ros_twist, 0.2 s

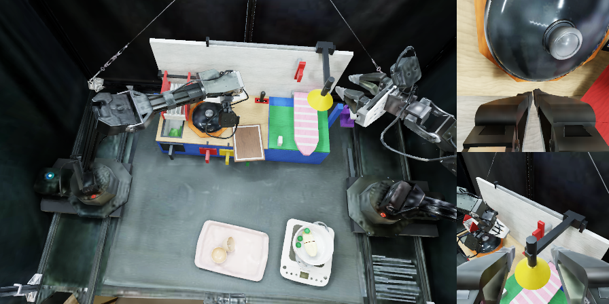R 198 -236 416, 68 66 -31, 69 -72 -2, 40. L 312 102 150, 30 33 -89, -29 92 25, 0. Camera -230 26 990, 38 1 -93, 6 -100 1

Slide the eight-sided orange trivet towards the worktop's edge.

right_twist: {linear: {x: -0.002, y: 0.001, z: 0.000}, angular: {x: 0.00, y: -0.02, z: 0.03}}
right_gripper: {position: 0.040}
left_twist: {linear: {x: 0.021, y: 0.006, z: -0.054}, angular: {x: 0.04, y: -0.01, z: 0.02}}
left_gripper: {position: 0.000}
